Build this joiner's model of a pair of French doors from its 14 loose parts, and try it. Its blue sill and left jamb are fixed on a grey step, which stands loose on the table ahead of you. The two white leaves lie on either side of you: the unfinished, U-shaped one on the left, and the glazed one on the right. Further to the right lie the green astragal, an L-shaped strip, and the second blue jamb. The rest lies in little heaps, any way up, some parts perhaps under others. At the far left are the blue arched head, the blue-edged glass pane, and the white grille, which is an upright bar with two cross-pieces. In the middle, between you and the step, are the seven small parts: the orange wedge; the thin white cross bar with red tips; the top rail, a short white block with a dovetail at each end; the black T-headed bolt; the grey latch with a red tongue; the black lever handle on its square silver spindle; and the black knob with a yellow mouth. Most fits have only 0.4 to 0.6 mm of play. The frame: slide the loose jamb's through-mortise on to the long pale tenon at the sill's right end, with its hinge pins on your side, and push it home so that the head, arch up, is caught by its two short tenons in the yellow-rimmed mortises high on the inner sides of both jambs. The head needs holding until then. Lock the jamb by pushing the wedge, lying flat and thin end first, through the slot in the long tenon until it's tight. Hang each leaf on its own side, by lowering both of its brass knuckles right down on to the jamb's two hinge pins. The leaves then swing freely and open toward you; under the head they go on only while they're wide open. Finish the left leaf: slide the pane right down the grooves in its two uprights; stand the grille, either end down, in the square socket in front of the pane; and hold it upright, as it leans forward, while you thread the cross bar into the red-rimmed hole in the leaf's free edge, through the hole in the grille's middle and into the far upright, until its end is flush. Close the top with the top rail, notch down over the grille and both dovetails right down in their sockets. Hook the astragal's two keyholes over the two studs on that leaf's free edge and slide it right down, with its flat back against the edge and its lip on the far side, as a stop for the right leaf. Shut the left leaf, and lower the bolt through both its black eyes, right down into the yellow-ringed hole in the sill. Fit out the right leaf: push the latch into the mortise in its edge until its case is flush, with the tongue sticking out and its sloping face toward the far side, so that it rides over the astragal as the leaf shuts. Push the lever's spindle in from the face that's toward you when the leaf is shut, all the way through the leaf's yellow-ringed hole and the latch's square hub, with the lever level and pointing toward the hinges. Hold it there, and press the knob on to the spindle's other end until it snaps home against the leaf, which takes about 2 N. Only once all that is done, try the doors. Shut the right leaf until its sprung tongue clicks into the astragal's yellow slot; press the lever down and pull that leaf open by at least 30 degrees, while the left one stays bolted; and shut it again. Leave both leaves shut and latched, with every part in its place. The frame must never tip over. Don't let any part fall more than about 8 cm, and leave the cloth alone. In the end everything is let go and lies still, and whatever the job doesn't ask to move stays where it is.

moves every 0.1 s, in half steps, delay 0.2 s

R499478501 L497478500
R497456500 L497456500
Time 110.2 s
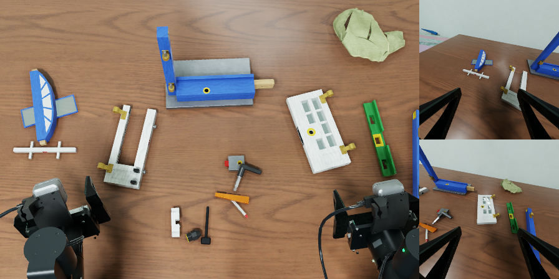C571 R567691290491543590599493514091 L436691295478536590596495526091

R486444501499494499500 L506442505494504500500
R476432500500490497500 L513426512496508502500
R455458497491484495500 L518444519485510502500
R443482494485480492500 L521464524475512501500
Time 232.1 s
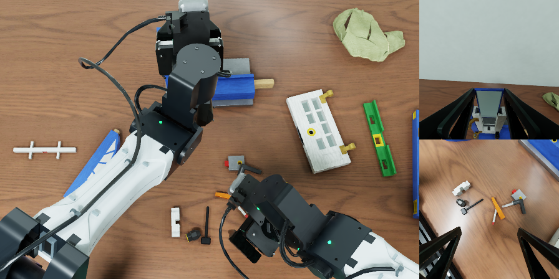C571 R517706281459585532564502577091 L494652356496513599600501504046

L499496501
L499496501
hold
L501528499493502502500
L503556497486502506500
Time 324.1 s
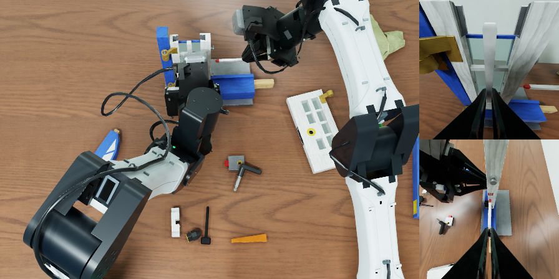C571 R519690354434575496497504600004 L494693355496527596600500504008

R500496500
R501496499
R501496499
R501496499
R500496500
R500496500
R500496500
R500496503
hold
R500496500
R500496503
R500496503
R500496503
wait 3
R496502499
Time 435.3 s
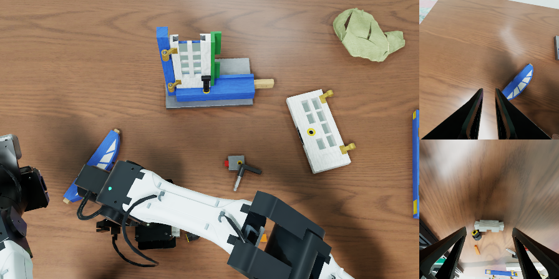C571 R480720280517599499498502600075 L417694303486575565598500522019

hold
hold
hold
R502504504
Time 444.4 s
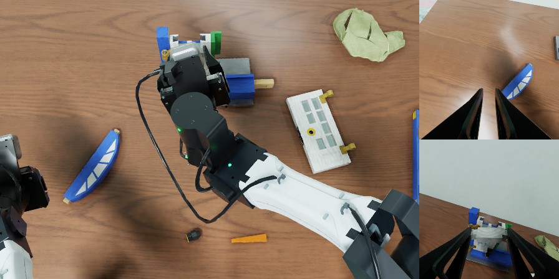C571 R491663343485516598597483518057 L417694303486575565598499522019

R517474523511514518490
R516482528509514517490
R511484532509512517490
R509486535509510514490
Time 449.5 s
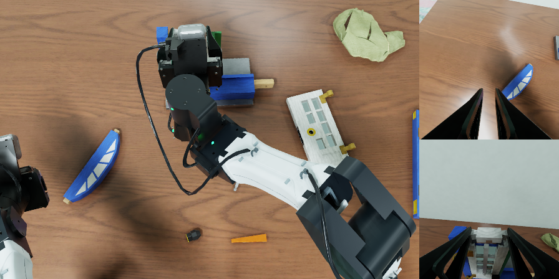C571 R492665356498505600600497503057 L417694303486575565598499522019

R499494499
R501494499
R500494500
R500496500
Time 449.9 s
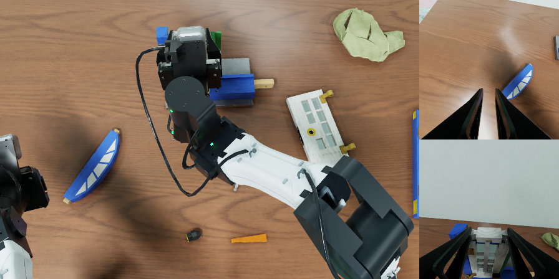C571 R492666356498505600600497503057 L417694303486575565598499522019

R500496500
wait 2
R499500499
hold
R499504499
R499506499
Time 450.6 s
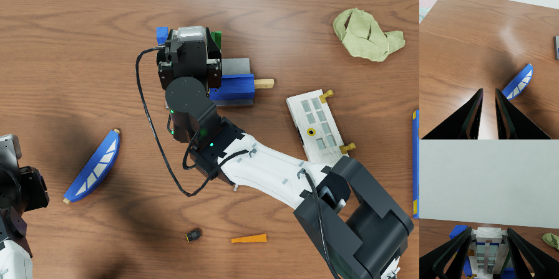C571 R492665356498504600600498502057 L417694303486575565598499522019

R500508500
R499510499
R500508500
R500506500
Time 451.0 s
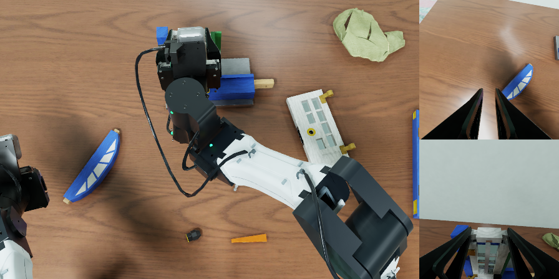C571 R492666356498504600600498503057 L417694303486575565598499522019

R500504500
R500504500
R500504500
hold
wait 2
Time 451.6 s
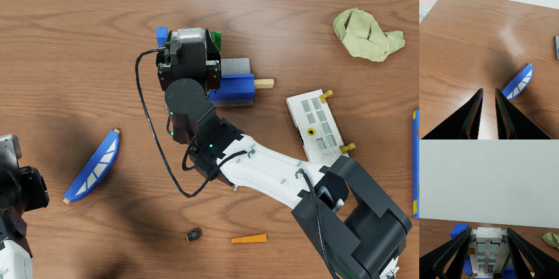C571 R492666356498504600600498503057 L417694303486575565598499522019

hold
R499502499
R499504499
R497506497
R497506497
R499506499
R497506497
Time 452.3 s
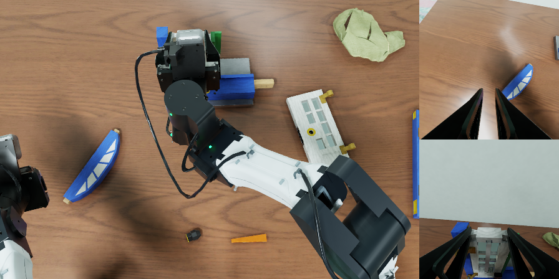C571 R491667356498504600600498502057 L417694303486575565598499522019

R497504497
R497504497
R497504497
R497504497
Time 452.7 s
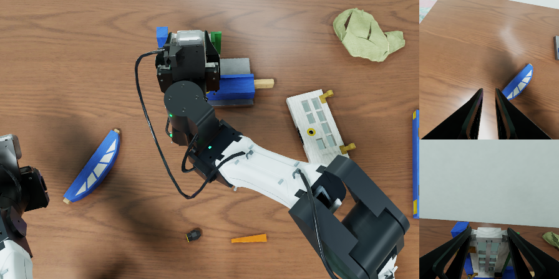C571 R491667355498504600600499502057 L417694303486575565598499522019

R499504499
R499504499
R499504499
R499504499
R499504499
R499504499
R499504499
R499504499
R499504499
R499504499
R499504499
R499504499
R499504499
hold
R507454504508500510490
R516404509517502520490
R519396515514502523490
R524390519513502525490
R518410516507502522490
R515430513502502518490
R511446512499500516490
R508456510498500514490
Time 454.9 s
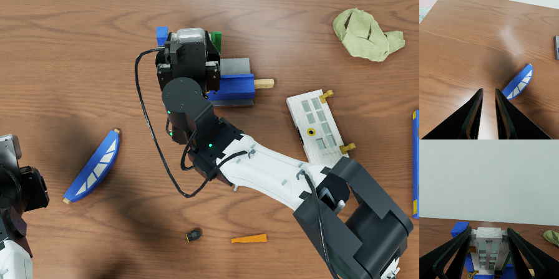C571 R491667355498508600600499502057 L417694303486575565598499522019

R506466508498500511490
R506460508503502511490
R506464508503502508490
R506470508500500506490
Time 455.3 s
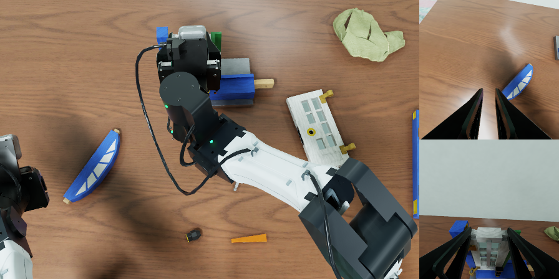C571 R491668356497512599600502503057 L417694303486575565598499522019

R505476507499500504490
R505480507497500503490
R503486506
R503492506496500502490
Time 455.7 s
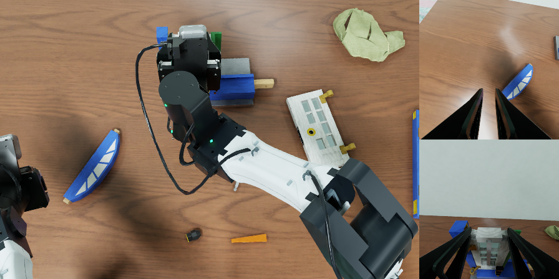C571 R492668356497514599600503503057 L417694303486575565598499522019

R502494504
R503492506496500502490
R503492506494500503490
R503492506
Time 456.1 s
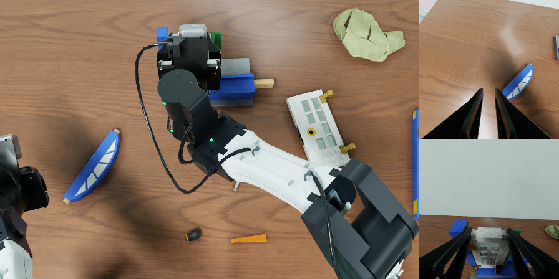C571 R492668356497515599600503502057 L417694303486575565598499522019

R502492504
R503492506
R503492506
R503492506
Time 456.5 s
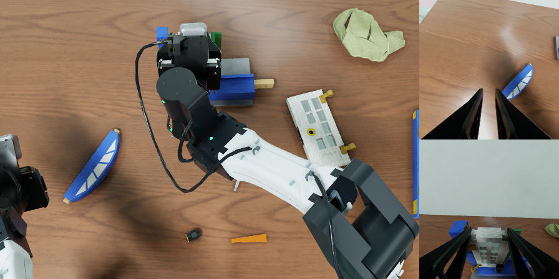C571 R492668356497516599600504502057 L417694303486575565598499522019

R503492506
R503492506
R503492506
R505454507507502507490
R508418510518504516490
R502450504510502509514
R497484500506500503505
R494500497503500500500
R494468497504498504500
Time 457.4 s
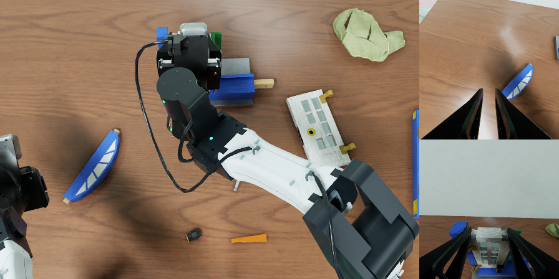C571 R492668356498516599600504502061 L417694303486575565598499522019

R497436503509498508500
R500448492504498504500
R501460482501498501500
R502460483
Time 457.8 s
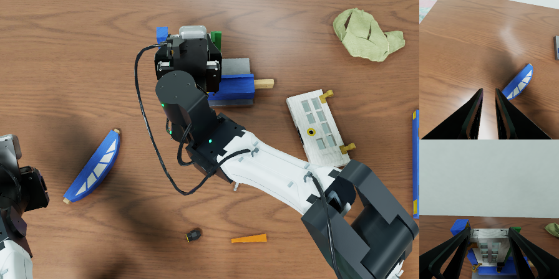C571 R491669355498516599600504502061 L417694303486575565598499522019

R502462477502500504500
R503460476
R507446477506502508500
R513442482508504510500
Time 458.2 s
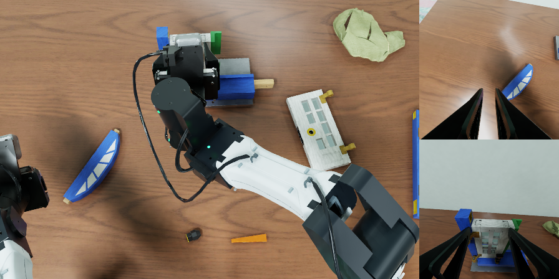C571 R490672351497520598600500503061 L417694303486575565598499522019

R517440491509506511500
R519432493511506512500
R521428492511506512500
R519426488511506512500
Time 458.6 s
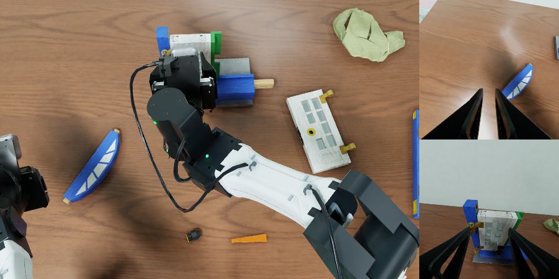C571 R489674348495522597600498505061 L417694303486575565598499522019

R519428488512508514500
R518430495512508514500
R520434502511508512500
R520432505511508512500
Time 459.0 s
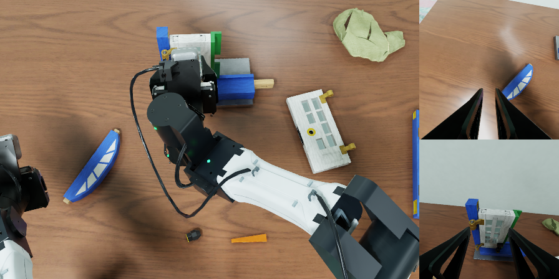C571 R489673345495522597600498506061 L417694303486575565598499522019

R520432505511508512500
R520432505512508514500
R516438506511506512500
R510458507509504508500
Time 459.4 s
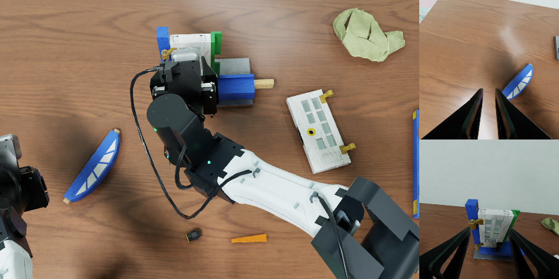C571 R490671345496521598600499505061 L417694303486575565598499522019

R503478506504502504500
R500488506
R500488506
R500488506
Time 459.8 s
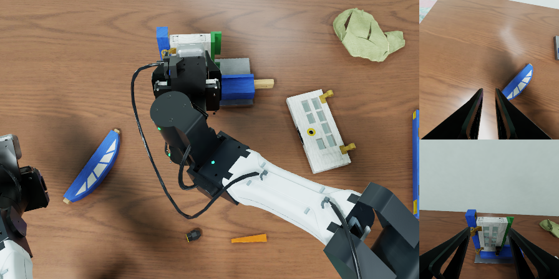C571 R491666344497518598600502503061 L417694303486575565598499522019

R500492506
R500498503
hold
hold
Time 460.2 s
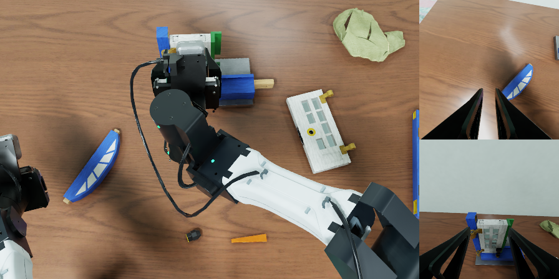C571 R491664345497517598600503503061 L417694303486575565598499522019

hold
L513516504489508501540
L524532506476516500540
L530534508465524503532
L526520516464528510514
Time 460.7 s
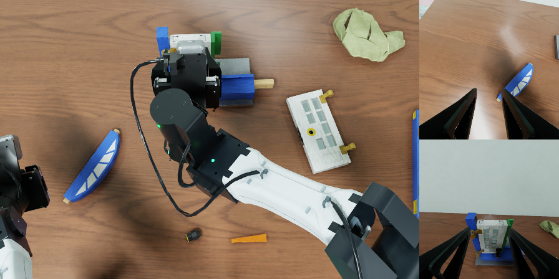C571 R491664345497517598600503503061 L418696302488577563598498521049

L521510519465530517506
L518512516467530519500
L518514513464530519500
L518516510464530519500
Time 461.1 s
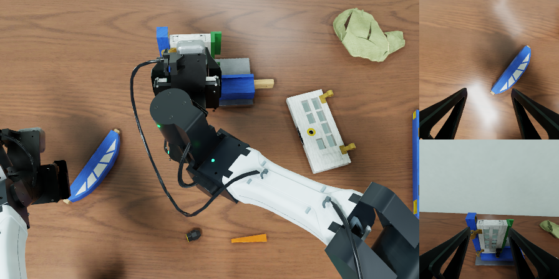C571 R491664345497517598600503503061 L425702304497589546600501506071

L518516513464530519500
L518516513464532519500
L518516513465532517500
L519516515465532517500
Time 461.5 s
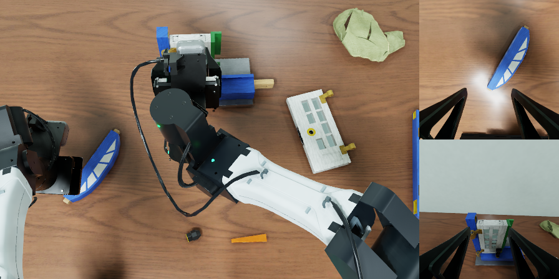C571 R491664345497517598600503503061 L430706304498597525599504489071

L518516513467530516500
L518516516467530516500
L515514513468528514500
L515514513472528513500
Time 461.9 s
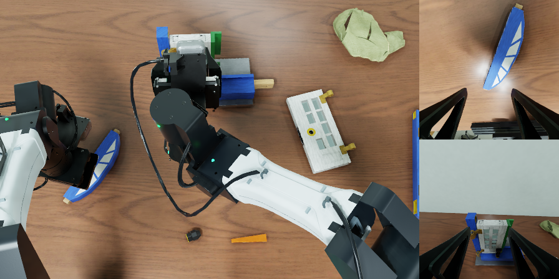C571 R491664345497517598600503503061 L435710306496600505596505473071

L508508510482520511500
L506504508485518511500
L506500508482518511500
L509502511482520511500
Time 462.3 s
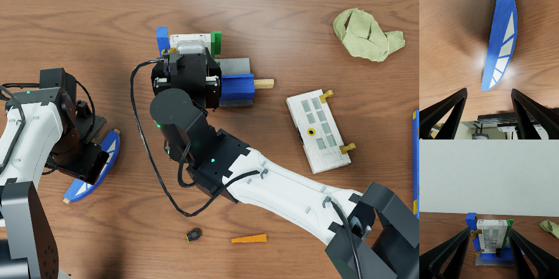C571 R491664345497517598600503503061 L437712306493599491592503462071

L511504512482522511500
L509504511483520509500
L508502512483520509500
L506504511485518508500
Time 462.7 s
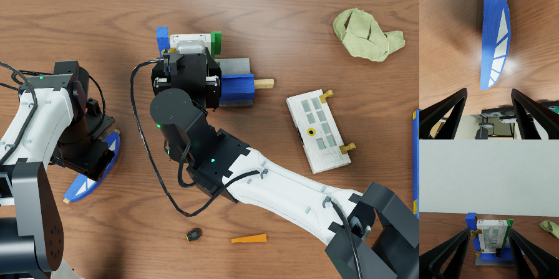C571 R491664345497517598600503503061 L440713307489597481589501454071

L506504508488516508500
L503504506492512506500
L502502504495510506500
L500500503497508506500
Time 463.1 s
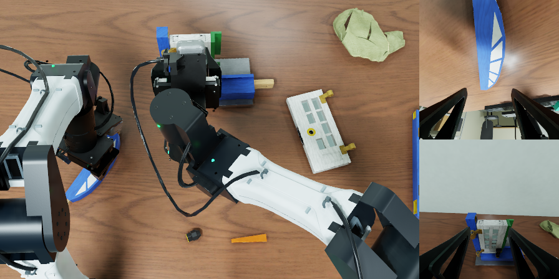C571 R491664345497517598600503503061 L441714308487596475586499450071

L501500501497508506500
L501500501496508504500
L500502503497506503500
L499502501
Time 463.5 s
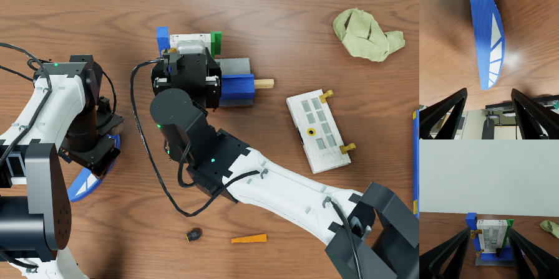C571 R491664345497517598600503503061 L441714308485596475585500448071

hold
hold
hold
hold
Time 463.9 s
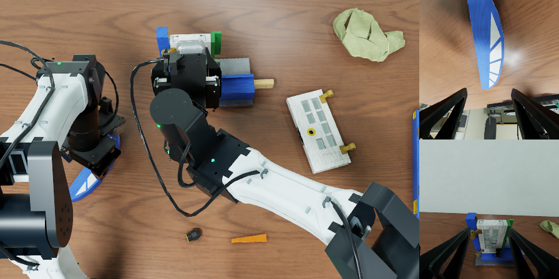C571 R491664345497517598600503503061 L441714309483595474584500446071

hold
L500510492497500500500
L498518485
L498520482494500500500
L495524482494500500500
L495526487
L495524487
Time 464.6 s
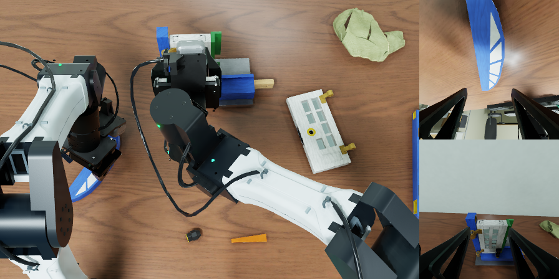C571 R491664345497517598600503503061 L441715308483595474584500446071

L495522487
L494522489497500500500
L494520489
L495520485
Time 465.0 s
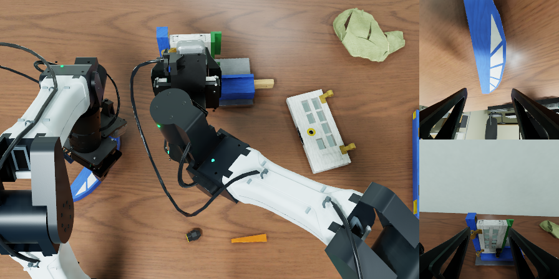C571 R491664345497517598600503503061 L441717309483595475584501445071

L495522482
L495520482
L495516482494498500500
L495512482
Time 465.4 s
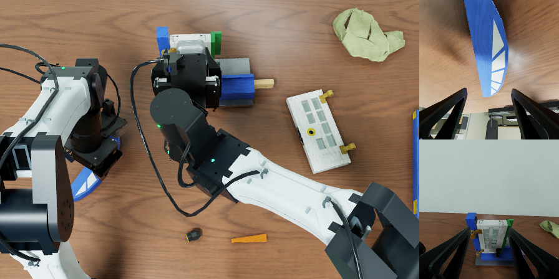C571 R491664345497517598600503503061 L440718310483595476584501445071

L495512482
L495512482
L495510485
L497508489
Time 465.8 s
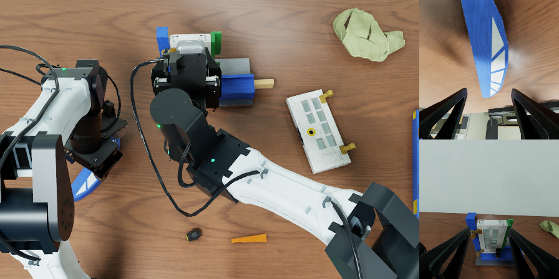C571 R491664345497517598600503503061 L440719309483595475583501445071

L498504493
L498504496
hold
hold
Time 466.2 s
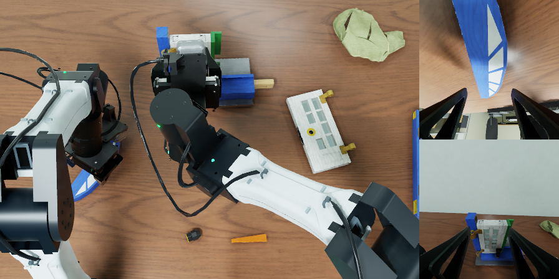C571 R491664345497517598600503503061 L440720308483595474583500445071

hold
L499504499
L497508497
L497512497
L497514497
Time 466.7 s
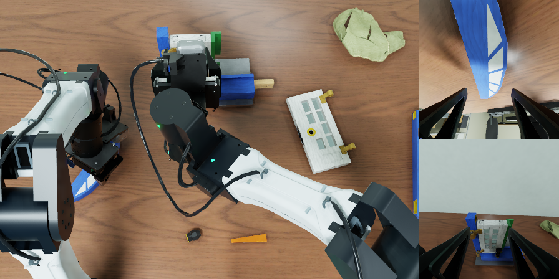C571 R491664345497517598600503503061 L440721307483595474583500445071

L497516497
L497516497
L497516497
L497516497
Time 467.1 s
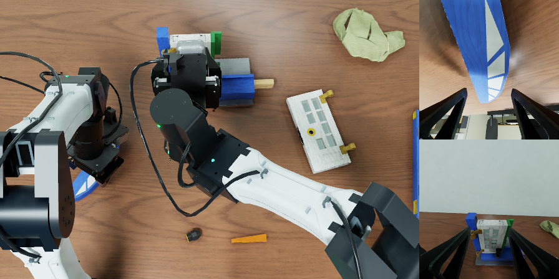C571 R491664345497517598600503503061 L440723307483595474583500445071

L497512497
L497510497
L497504497
hold
